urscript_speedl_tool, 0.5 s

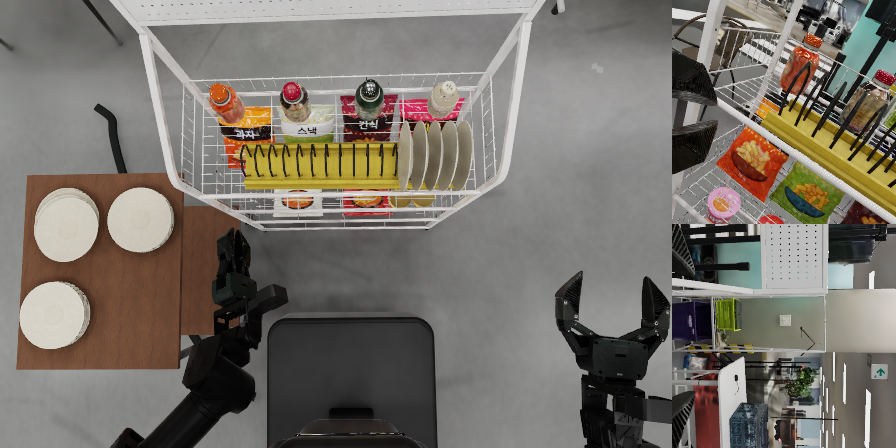R 400 733 10, 9 1 100, 100 0 -9, 94. L -267 1042 80, -14 42 89, 54 79 -29, 14. Camera 1097, -4 99 10, 100 4 0

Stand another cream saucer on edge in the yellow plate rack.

speedl(in_tool([0.000, 0.000, 0.000, 0.00, 0.00, 0.00]), a=5) # right
rq_move(0) # right
speedl(in_tool([-0.267, -0.142, -0.054, 0.19, -0.53, 0.57]), a=5) # left
rq_move(215) # left
